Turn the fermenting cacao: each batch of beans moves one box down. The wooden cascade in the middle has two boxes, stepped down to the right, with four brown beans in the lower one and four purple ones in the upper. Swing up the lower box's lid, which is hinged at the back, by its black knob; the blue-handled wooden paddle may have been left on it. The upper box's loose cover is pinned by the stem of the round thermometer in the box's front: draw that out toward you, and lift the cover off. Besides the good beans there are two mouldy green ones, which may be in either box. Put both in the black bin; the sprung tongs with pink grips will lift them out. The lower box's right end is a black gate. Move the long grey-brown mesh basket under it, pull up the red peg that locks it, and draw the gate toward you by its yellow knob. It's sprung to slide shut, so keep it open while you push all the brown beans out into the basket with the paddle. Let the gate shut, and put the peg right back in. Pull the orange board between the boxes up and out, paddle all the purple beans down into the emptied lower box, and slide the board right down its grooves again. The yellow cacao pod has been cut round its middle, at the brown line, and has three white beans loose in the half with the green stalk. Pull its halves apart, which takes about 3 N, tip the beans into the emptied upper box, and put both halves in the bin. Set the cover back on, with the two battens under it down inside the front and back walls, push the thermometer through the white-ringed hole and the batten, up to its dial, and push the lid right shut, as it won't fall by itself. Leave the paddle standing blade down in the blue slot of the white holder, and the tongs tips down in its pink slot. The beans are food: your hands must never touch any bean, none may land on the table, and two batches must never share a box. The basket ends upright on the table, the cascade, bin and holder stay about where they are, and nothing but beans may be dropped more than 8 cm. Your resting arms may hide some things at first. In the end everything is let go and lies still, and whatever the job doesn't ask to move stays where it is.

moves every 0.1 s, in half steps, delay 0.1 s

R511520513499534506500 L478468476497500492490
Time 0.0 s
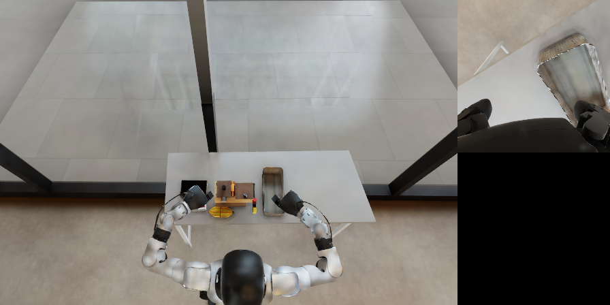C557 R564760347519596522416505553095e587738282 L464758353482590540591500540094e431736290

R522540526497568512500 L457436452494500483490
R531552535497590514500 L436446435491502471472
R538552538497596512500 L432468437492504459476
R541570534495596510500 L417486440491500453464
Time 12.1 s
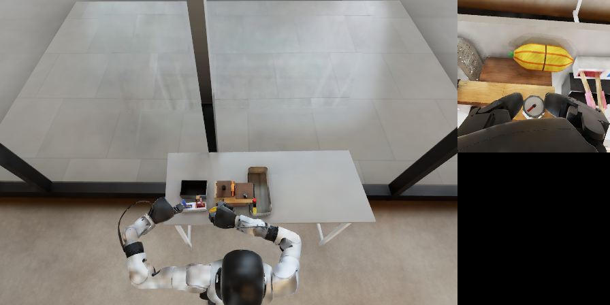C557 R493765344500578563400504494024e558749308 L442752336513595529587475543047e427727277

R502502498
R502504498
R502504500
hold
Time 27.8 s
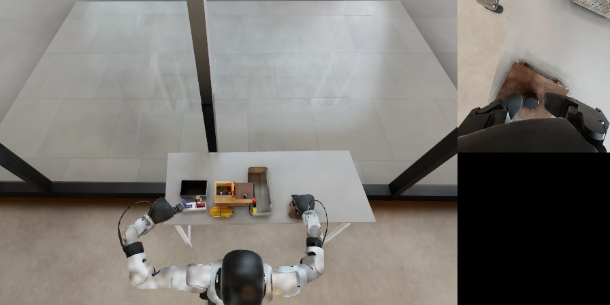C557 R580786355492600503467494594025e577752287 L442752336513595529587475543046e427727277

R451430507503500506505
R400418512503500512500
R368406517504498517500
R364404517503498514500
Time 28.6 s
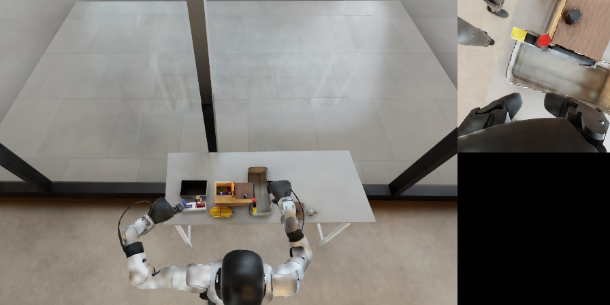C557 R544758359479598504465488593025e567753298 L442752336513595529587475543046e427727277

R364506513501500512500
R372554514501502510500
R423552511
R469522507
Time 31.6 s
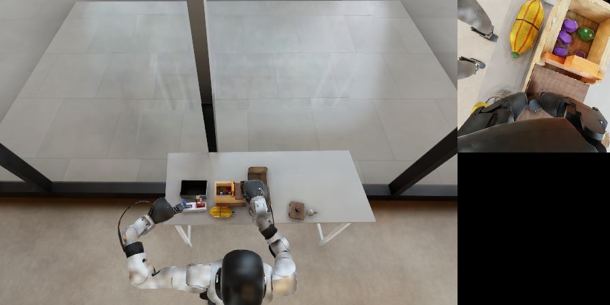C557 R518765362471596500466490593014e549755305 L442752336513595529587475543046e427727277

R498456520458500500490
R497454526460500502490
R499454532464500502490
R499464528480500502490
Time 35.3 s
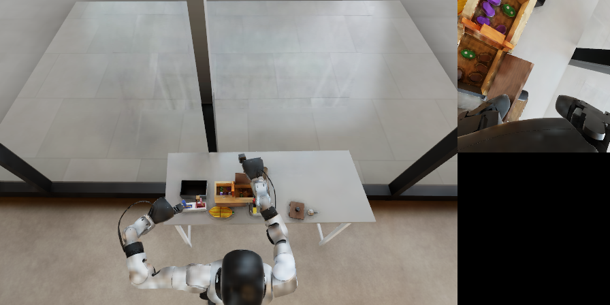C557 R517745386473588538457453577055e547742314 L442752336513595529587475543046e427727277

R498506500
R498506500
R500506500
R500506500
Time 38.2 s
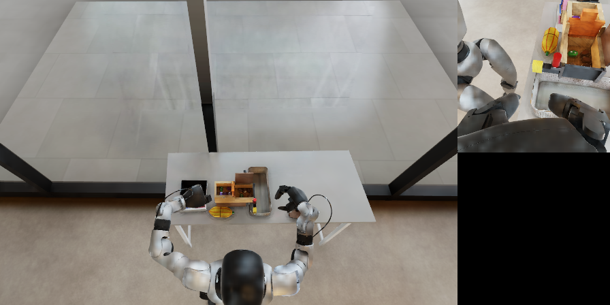C557 R553759350424563486482501598035e570756293 L465763358496587550600501507046e436738299

hold
hold
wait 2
L500520500
L498540500
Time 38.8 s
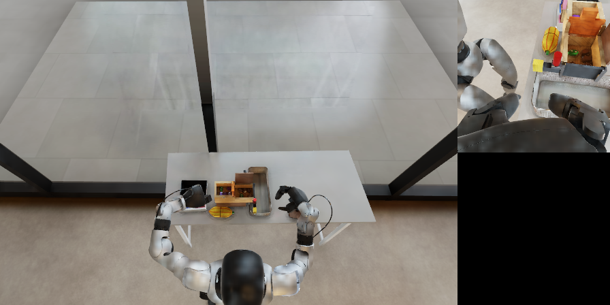C557 R553759350424563486482501598035e570756293 L465764358496587550600501507046e436738299

L498554500
L496558500
L496538500
L494520499
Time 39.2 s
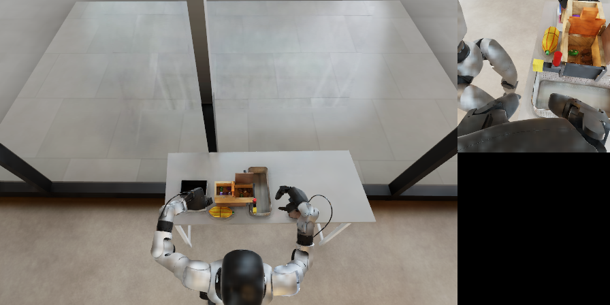C557 R553759350424563486482501598035e570756293 L465773358496586550600501506046e437741299

L496506498
L496506498
L498504498498500500473
L498504498498500500473
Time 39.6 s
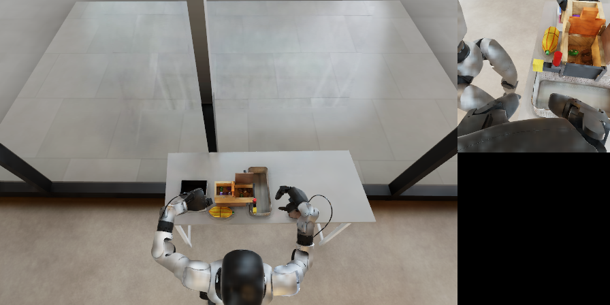C557 R553759350424563486482501598035e570756293 L465773358496586550600501506043e437741299

L498504498498500500480
L498502498498500500491
hold
hold
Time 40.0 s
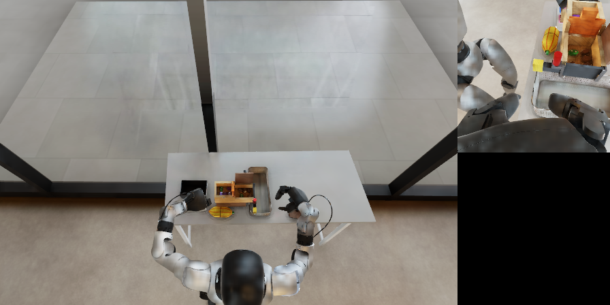C557 R553759350424563486483501598035e570756293 L465773358496587550600501507022e437741299

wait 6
L500470500
L502442502
L506418505
L510410505505500494500
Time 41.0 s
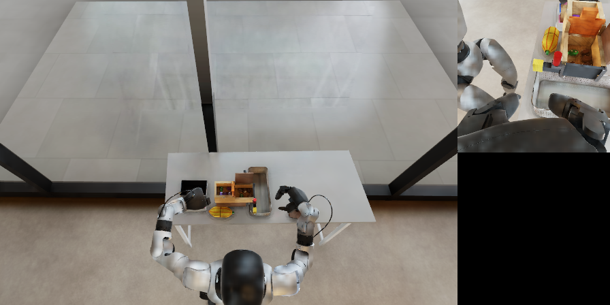C557 R553759350424563486483501598035e570756293 L464768358494588548600503507022e437739299

L506440503
L506468501
L519434510
L532380519506502499500
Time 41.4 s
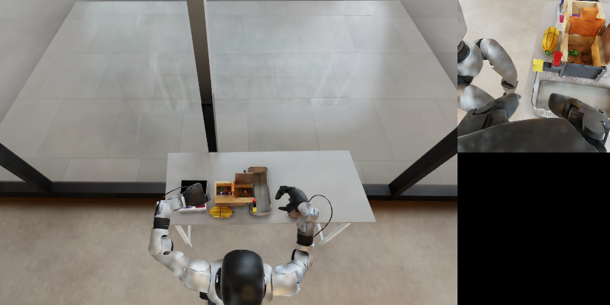C557 R553759350424563486483501598035e570756293 L465759358495588548600502507022e437735302

L565368531506504497500
L587394535504502496500
L610456545504500496500
L619504554504500498500
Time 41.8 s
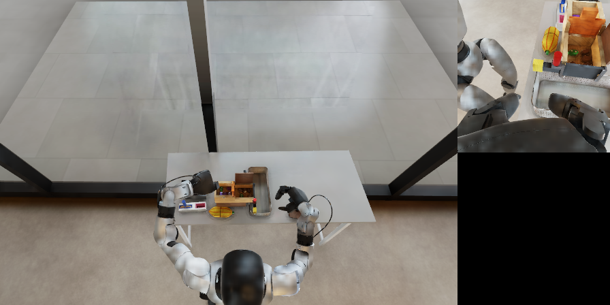C557 R553759350424563486483501598035e570756293 L480737365497584553600501503022e444728311

L577520540
L526506523504494500500
L501494510504496498500
L504492504
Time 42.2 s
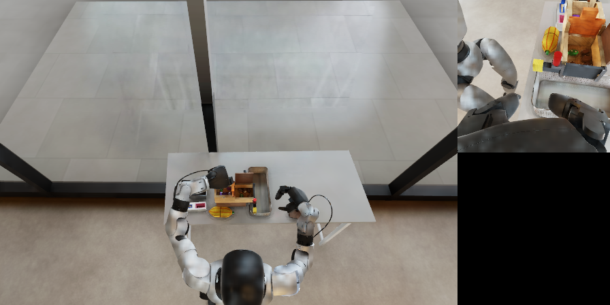C557 R553759350424563486483501598035e570756293 L489741369496585553600502504022e450728316

L504492504
L506490503
L504492502
L504494502
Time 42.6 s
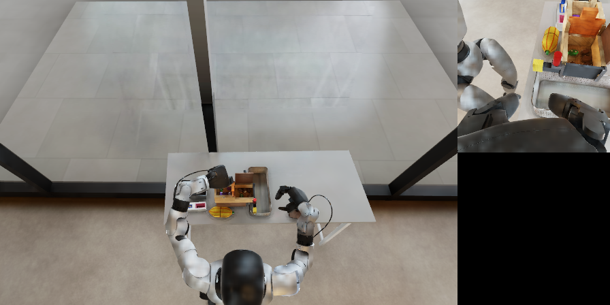C557 R553759350424563486483501598035e570756293 L489741370496584554600501504022e450728316

L504496500
L502498500
hold
hold
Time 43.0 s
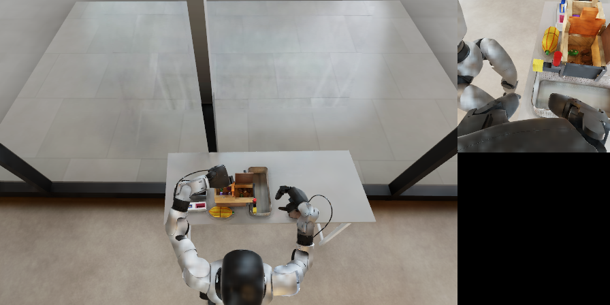C557 R553759350424563486483501598035e570756293 L490740370497584555600501504022e450728316

L500514500
L500528500
L500538500
L500538500
L500538500
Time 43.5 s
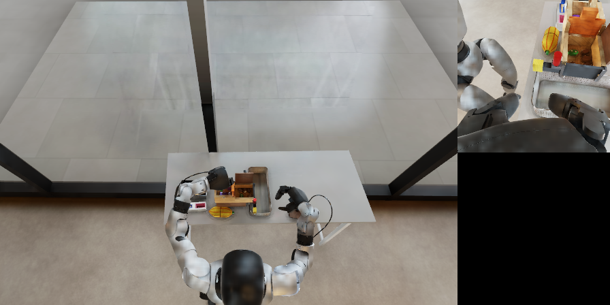C557 R553759350424563486483501598035e570756293 L490744370497584555600500504022e450731316

L500538500
L500526500
L500514500
L500506500500500502487
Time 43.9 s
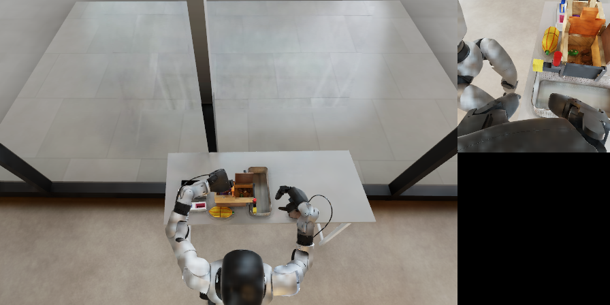C557 R553759350424563486483501598035e570756293 L490749370497583555600500504022e450733315

L500506498500500502487
L500506498500500502491
L500506498498500500491
L498506500498498500491
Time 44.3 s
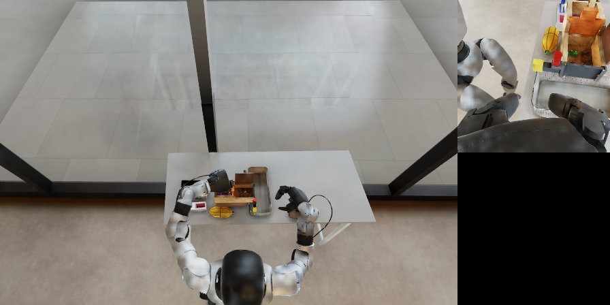C557 R553759350424563486483501598035e570756293 L490749370497583556600501504019e450733315

L498484500
L498462500
L498444498
L496436500
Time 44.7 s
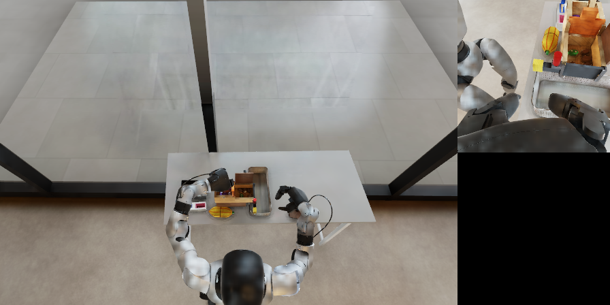C557 R553759350424563486483501598035e570756293 L490746370496583555600502505019e450732315

L496458500
L496480500
L496492500
L498492500
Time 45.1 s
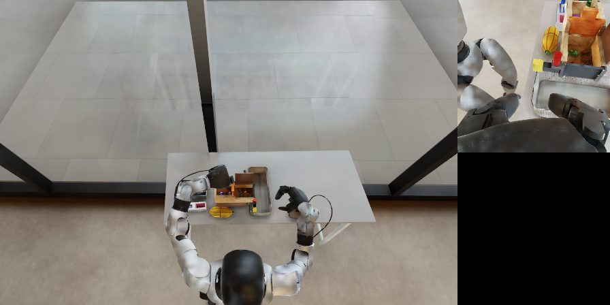C557 R553759350424563486483501598035e570756293 L490740370496584554600501505019e451728317

L498492500
L498492500
L498494500
L500494500
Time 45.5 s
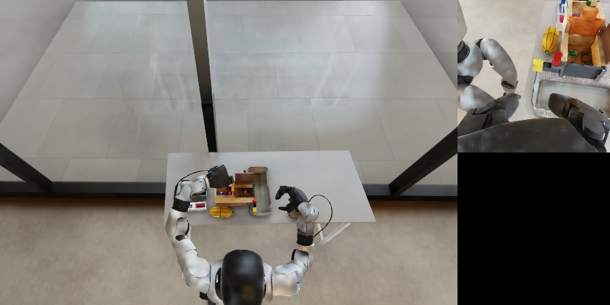C557 R553759350424563486483501598035e570756293 L490740370496584554600501505019e451728316

hold
hold
hold
hold
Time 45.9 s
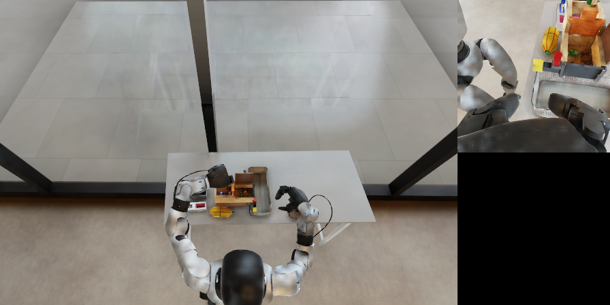C557 R553759350424563486483501598035e570756293 L490739370497584555600501505019e450728316

L457488506508478505490
L414474512515454508490
L392506516522440506490
L394544516524440504490
L412582517523448506490
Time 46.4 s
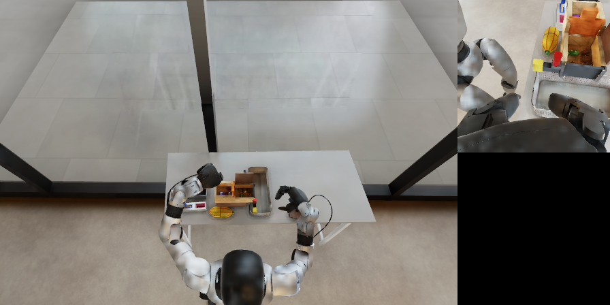C557 R553759350424563486483501598034e570756293 L475741372479580557595504530019e444732311

L430592517523458506490
L454590516518472506490
L467584511514482505490
L483570508508490503490
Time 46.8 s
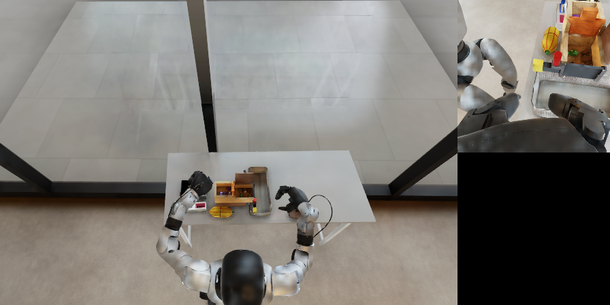C557 R553759350424563486483501598034e570756293 L464758373464574557586502552019e441743303

L487564505504494502490
L494538501
L494522499
L496508500
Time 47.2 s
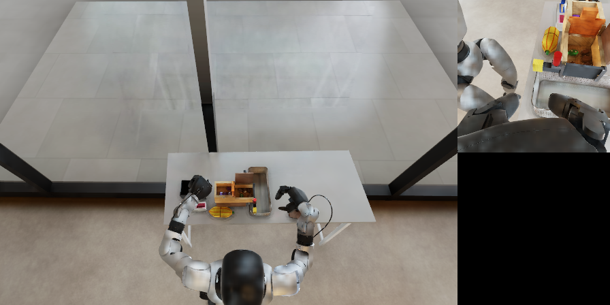C557 R553759350424563486483501598034e570756293 L463767374462572558584500554019e442747301

L498508498
L498506498
L498506498
L500504498
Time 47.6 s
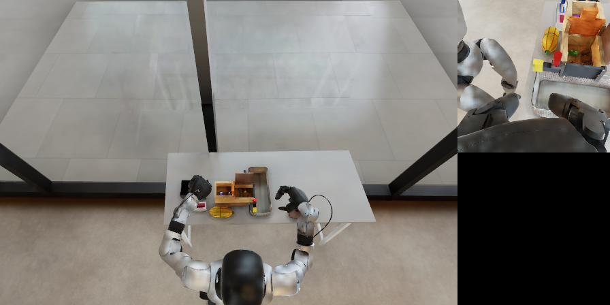C557 R553759350424563486483501598034e570756293 L463767374462572558584501555019e442747301

hold
hold
hold
hold
L502502500500500500514
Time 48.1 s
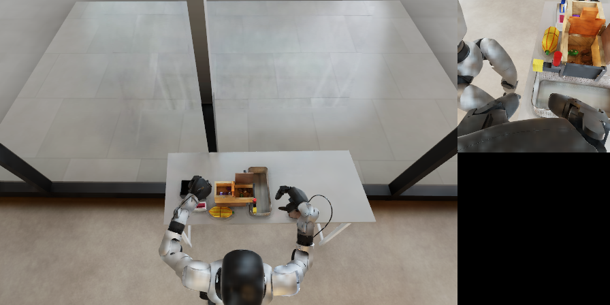C557 R553759350424563486483501598034e570756293 L463767374461572558584501555019e442747301

L500502500500500500510
L500500500500500500507
hold
hold
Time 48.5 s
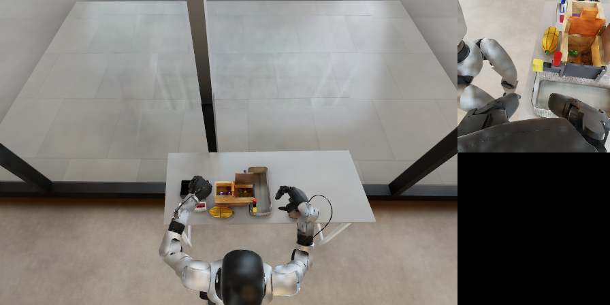C557 R553759350424563486483501598034e570756293 L463768374462572558584501554022e442747301

hold
L498484498
L499470494
L499458492
L501452492
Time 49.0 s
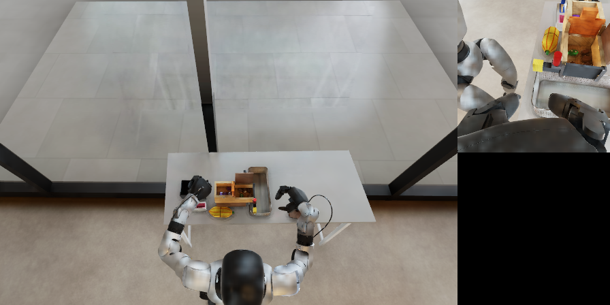C557 R553759350424563486483501598034e570756293 L462764373461572558584502555023e442746301

L531418489498506498500
L560384484496514498500
L589372477494522495500
L600384468490524495500
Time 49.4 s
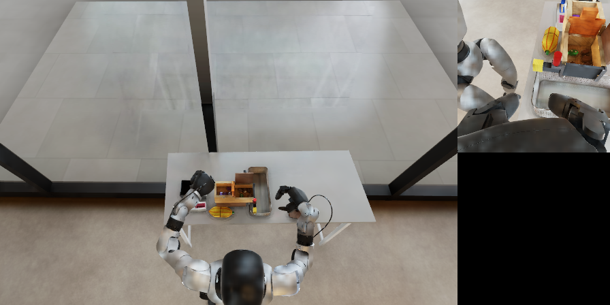C557 R553759350424563486483501598034e570756293 L469749372464572559586502551023e442741305

L614402463486526495500
L624416462484528494500
L634438461482530494500
L636450461482530494500
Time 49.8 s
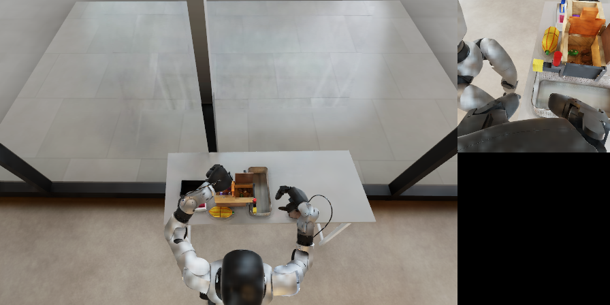C557 R553759350424563486483501598034e570756293 L494728365479576562595500532023e452733315

L625508472482526496500
L614556481482522496500
L562610506486506499500
L517636530490492499500
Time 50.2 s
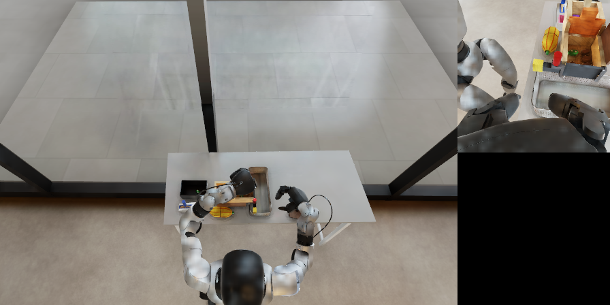C557 R553759350424563486483501598034e570756293 L513732360490582557598499518023e462732320

L493594527496490502500
L501536514
L504500504
hold
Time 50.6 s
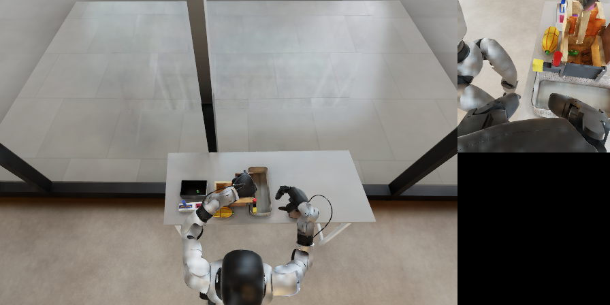C557 R553759350424563486483501598034e570756293 L513746364488584553598500522023e462739318

hold
hold
hold
hold
hold
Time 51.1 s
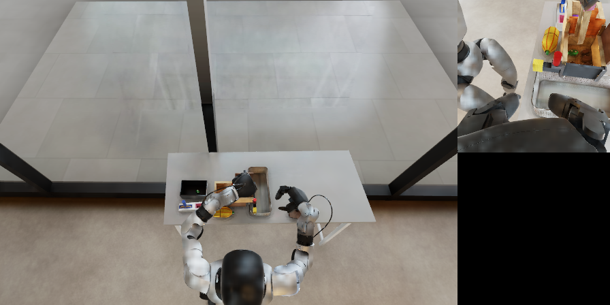C557 R553759350424563486483501598034e570756293 L514746364488584553598500522023e462740318

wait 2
L500514500
L500528500
L500538500
L500540498
L500538498
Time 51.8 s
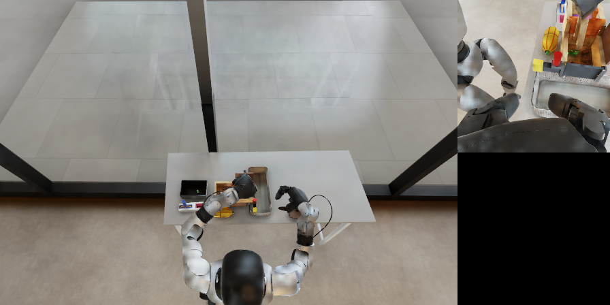C557 R553759350424563486483501598034e570756293 L514751364488584554598500522023e462742317

L500538500
L502526500
L500514500
L498506498500500500483
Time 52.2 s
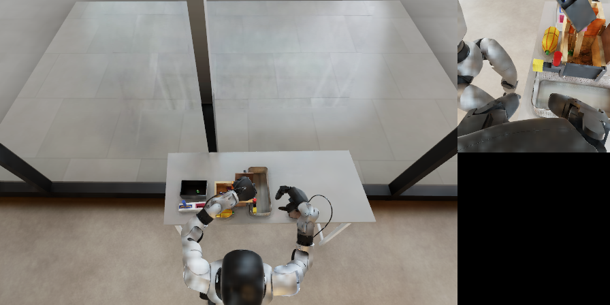C557 R553759350424563486483501598034e570756293 L514756364488583554598500522023e462744316

L498506498500500500483
L498504498500500500488
L498504498500500500491
L498504498498500500491
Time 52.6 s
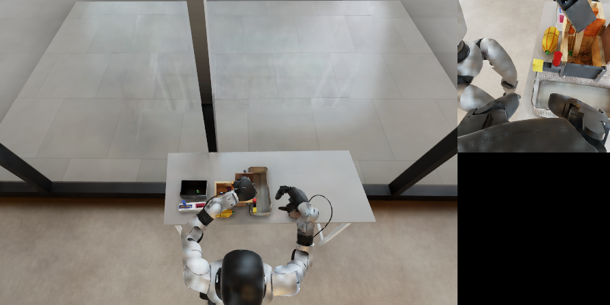C557 R553759350424563486483501598034e570756293 L514756364488583554598500522019e462744316

L500504498498500500491
L498482498
L498460498
L500440498
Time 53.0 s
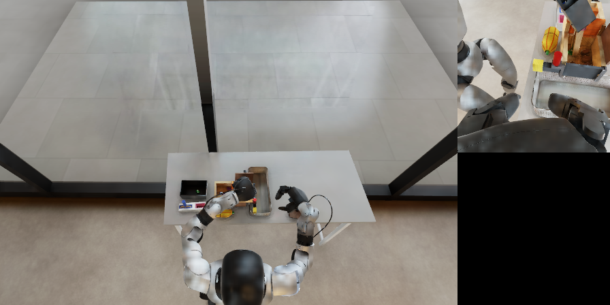C557 R553759350424563486483501598034e570756293 L514755364487583554597501522019e462744316

L500434500
L500458500
L500478500
L498490500
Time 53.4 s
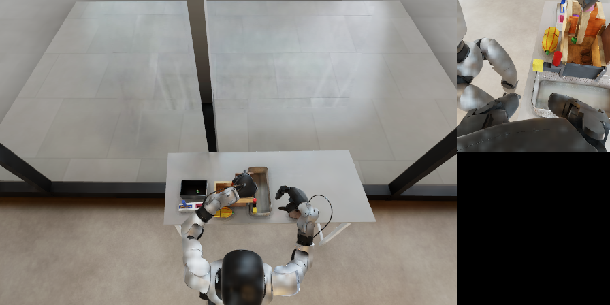C557 R553759350424563486483501598034e570756293 L514747364487584554598500522019e463740318

L500492502
L500492502
L500492502
L500494502
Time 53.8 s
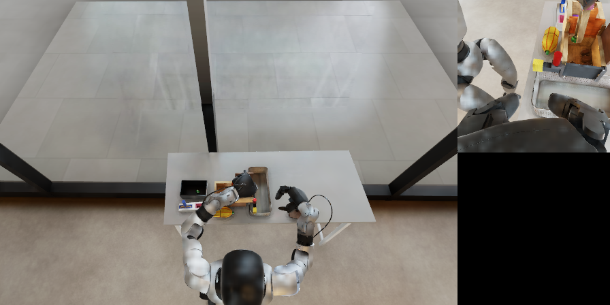C557 R553759350424563486483501598034e570756293 L514746364488584553598500522019e463740318

L500496502
hold
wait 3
L503446486504506500490
L509392473506510501490
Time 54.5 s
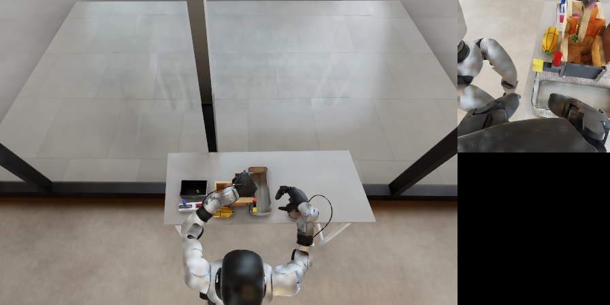C557 R553759350424563486483501598034e570756293 L514745364488583554598500522019e462738319

L470378479510502503490
L428400493508492503490
L386462515506480505490
L375508524508478505490
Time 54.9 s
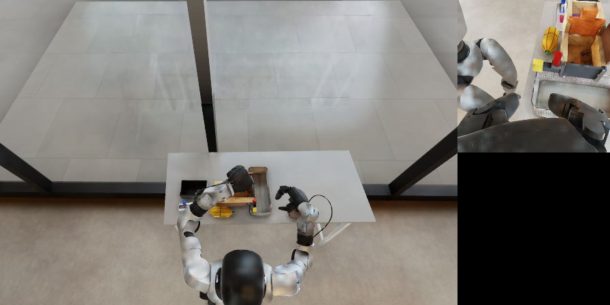C557 R553759350424563486483501598034e570756293 L506726362485579559597500524019e459730320

L371550530508476505490
L374562530512478505490
L380572530512478505490
L382578531512478505490
